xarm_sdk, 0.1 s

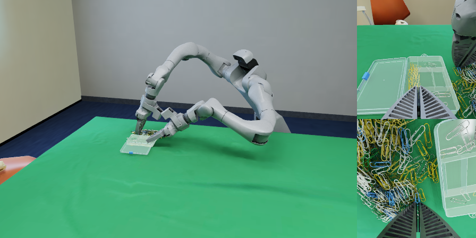R 627 -67 18, 27 -25 -93, 69 73 1, 3. L 600 82 32, 72 -42 -56, -50 -86 -1, 2. Camera 1015 1689 754, -32 -88 -34, -94 34 0
right.set_servo_cartesian([626.6, -67.5, 18.4, 179.6, 21.6, 136.5])
right.set_gripper_position(19)
left.set_servo_cartesian([599.9, 81.9, 31.6, -179.3, -56.1, -30.9])
left.set_gripper_position(14)

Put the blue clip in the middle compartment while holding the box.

right.set_servo_cartesian([634.6, -74.4, 20.9, 179.6, 22.0, 136.4])
right.set_gripper_position(0)
left.set_servo_cartesian([599.9, 82.1, 31.3, -179.5, -56.1, -30.7])
left.set_gripper_position(0)
